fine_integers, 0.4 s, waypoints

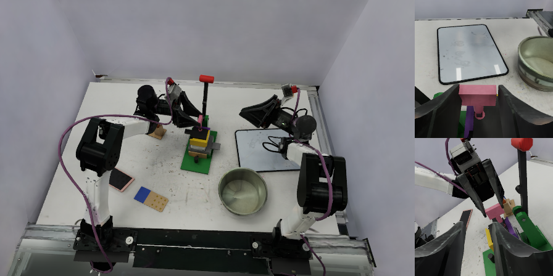R 378 -165 279, 41 89 21, 82 -26 -52, 27. L 405 -4 195, -15 -99 4, -99 15 6, 39. Camera -152 -48 935, 54 1 -84, 3 -100 1
37761,-16493,27879,-14073,-4158,-12042,2727,40535,-418,19525,11024,-12080,10644,3944

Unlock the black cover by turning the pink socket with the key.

37746,-16482,27857,-14077,-4169,-12027,2784,40511,-406,19159,11060,-12069,10643,0
